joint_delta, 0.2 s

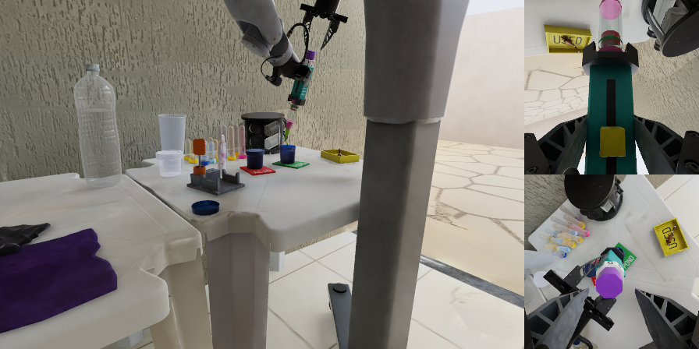R joints 67 -49 -61 -126 -152 -4 -49, 371 -149 385, 30 9 -95, -60 -76 -26, 48. L joints -15 -71 49 -102 103 18 -5, 406 -144 281, 23 -86 -46, 95 9 30, 40. Camera -316 613 254, 75 -61 -27, -63 -78 -1

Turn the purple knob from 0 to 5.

R475494494495488485523501 L523489507516512510492460
